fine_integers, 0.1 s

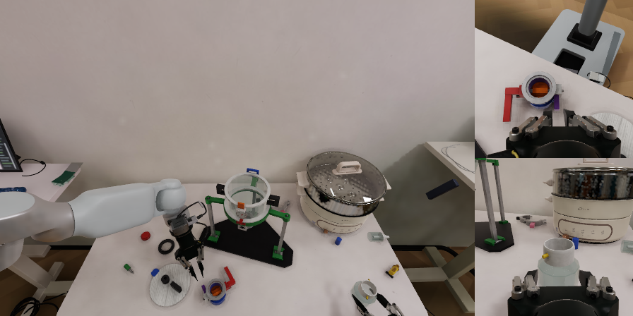R 362 -389 57, 90 27 -33, 29 -96 0, 63. L 401 127 76, -41 -25 -88, -49 87 -2, 18. Camera 100 -9 833, 76 2 -65, 2 -100 -1
36199,-38882,5726,-24089,-3510,-17016,6290,40108,12663,7610,6728,-25658,1963,1768

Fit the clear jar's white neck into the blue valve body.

36264,-35985,5649,-23364,-4818,-16525,2246,40091,12654,7605,6722,-25659,1963,1800
